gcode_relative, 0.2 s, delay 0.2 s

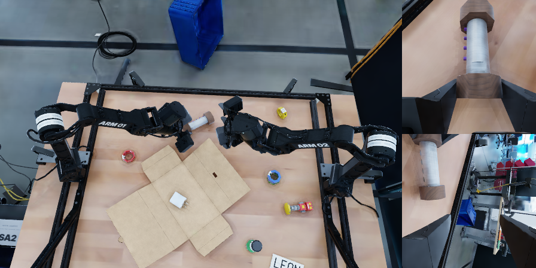R 214 -54 145, 71 56 -42, 37 21 91, 57. L 191 76 36, 32 -52 -79, -85 -53 0, 46. Camera -224 7 992, 38 1 -92, 5 -100 1

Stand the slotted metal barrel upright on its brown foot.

T1 G91 G1 X0.0 Y0.0 Z0.0 A0.0 B0.0 C0.0 S55.8
T2 G91 G1 X10.5 Y-6.1 Z25.2 A-2.8 B3.8 C3.9 S0.0
